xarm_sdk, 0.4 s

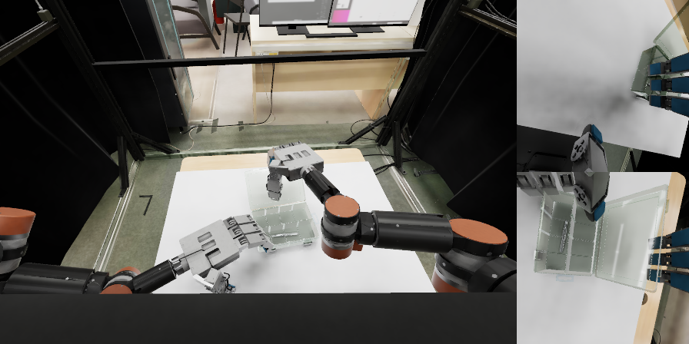R 554 -65 115, -21 -1 -98, -94 29 20, 105, tips -102 -46 146, -141 -171 142, -113 -188 139, -83 -203 138. L 316 59 54, -3 -8 -100, 89 -46 1, 116, tips -103 43 145, -140 179 140, -112 197 138, -80 209 137. Base. Head 0 50. Camera 129 -1 701, 64 1 -77, 0 -100 -1
right.set_servo_cartesian([554.3, -64.6, 115.3, 168.7, -4.1, -106.1])
right.set_gripper_position(630)
right.move_thumb(-101.7, -45.8, 146.1)
right.move_index(-141.3, -170.7, 141.9)
right.move_middle(-112.8, -187.9, 139.3)
right.move_ring(-82.9, -202.7, 137.5)
left.set_servo_cartesian([316.4, 58.6, 53.5, 179.7, 4.9, 62.6])
left.set_gripper_position(680)
left.move_thumb(-103.1, 43.2, 145.4)
left.move_index(-140.2, 179.3, 139.9)
left.move_middle(-111.6, 196.7, 138.2)
left.move_ring(-79.9, 208.6, 137.1)
base.move(0.0, 0.0, 0.0)
head.move(0.0, 50.1)

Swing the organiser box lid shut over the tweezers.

right.set_servo_cartesian([541.6, -71.0, 128.3, 170.3, -2.9, -105.8])
right.move_thumb(-101.4, -46.2, 145.9)
right.move_middle(-113.1, -188.3, 139.2)
right.move_ring(-82.8, -202.6, 137.6)
left.set_servo_cartesian([316.3, 58.6, 53.6, 179.7, 4.8, 62.6])
left.set_gripper_position(683)
left.move_thumb(-103.4, 43.4, 145.3)
left.move_index(-140.0, 179.0, 139.9)
left.move_middle(-111.3, 196.3, 138.3)
left.move_ring(-79.5, 207.9, 137.2)
base.move(-0.2, 0.1, 0.0)
head.move(0.0, 49.9)
